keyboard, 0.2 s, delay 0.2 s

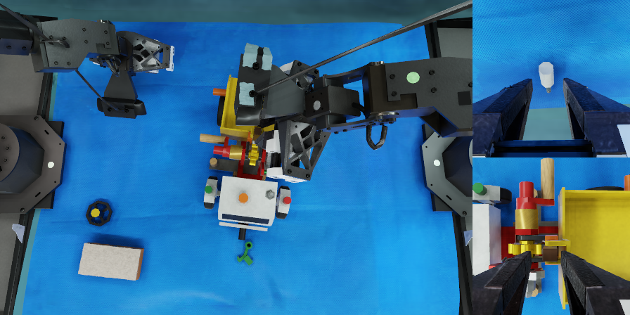R 42 465 147, -49 87 8, 13 -2 99, 23. L -189 625 362, 3 92 38, -100 0 9, 24. Camera 657, 1 97 23, 100 -1 0

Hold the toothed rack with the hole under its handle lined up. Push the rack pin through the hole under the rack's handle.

R> f1 L> d1 f4 w3 x1
